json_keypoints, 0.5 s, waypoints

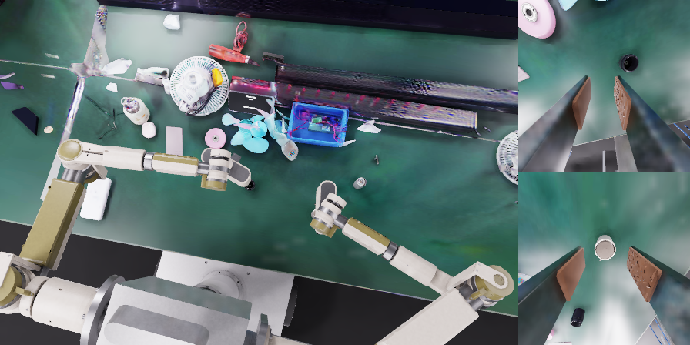R 379 -278 83, -1 1 -100, -99 -17 0, 50. L 421 30 124, 1 -1 -100, -27 -96 1, 27. Camera 205 -121 1420, 19 5 -98, 25 -97 0
{"right": {"points": [379.7, -279.5, 203.2, 413.6, -272.4, 83.1, 344.3, -284.5, 83.4]}, "left": {"points": [419.3, 30.7, 243.9, 414.2, 6.6, 124.1, 426.9, 52.4, 123.8]}}

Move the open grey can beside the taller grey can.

{"right": {"points": [379.9, -279.6, 203.2, 413.2, -272.7, 83.0, 345.1, -284.6, 83.3]}, "left": {"points": [422.6, 149.0, 296.7, 414.9, 116.4, 176.8, 431.9, 180.4, 176.7]}}
